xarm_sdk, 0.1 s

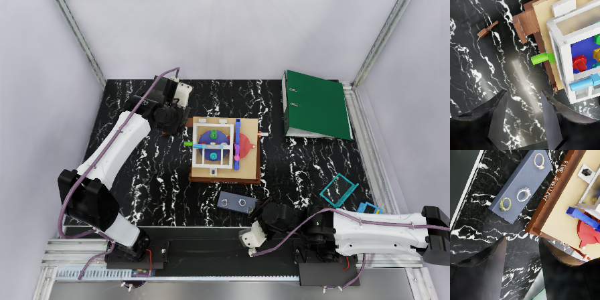R 116 -94 104, 38 57 -73, 59 46 66, 40. L 350 183 217, 53 -16 -84, -39 -92 -8, 42. Camera -178 10 968, 51 1 -86, 0 -100 -1
right.set_servo_cartesian([115.9, -93.9, 104.1, 138.1, -9.2, 136.3])
right.set_gripper_position(396)
left.set_servo_cartesian([350.1, 182.7, 216.8, -174.8, -33.0, -26.2])
left.set_gripper_position(418)

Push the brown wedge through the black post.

right.set_servo_cartesian([116.0, -94.1, 103.9, 138.1, -9.2, 136.2])
right.set_gripper_position(394)
left.set_servo_cartesian([358.7, 214.6, 210.3, -176.7, -30.5, -40.1])
left.set_gripper_position(426)
